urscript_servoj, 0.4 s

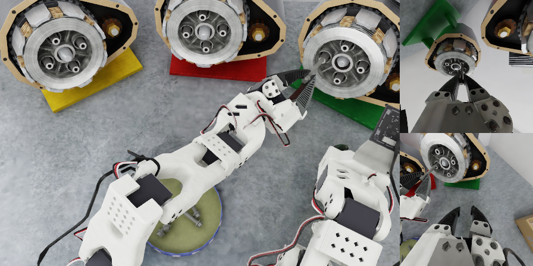R joints 23 -66 58 52 -88, 160 -204 118, 67 -32 -67, -45 -89 -3, 22. L joints 38 32 6 -37 64, 273 -140 140, 73 -69 2, 59 64 49, 4. Camera -23 -2 567, 42 -1 -91, 2 -100 1
servoj([0.3989, -1.1460, 1.0111, 0.9024, -1.5383]) # right
rq_move(206) # right
servoj([0.6547, 0.5601, 0.1062, -0.6490, 1.1144]) # left
rq_move(245) # left

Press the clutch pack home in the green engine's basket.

servoj([0.6637, 0.4972, 0.1935, -0.7012, 1.1308]) # left
rq_move(255) # left
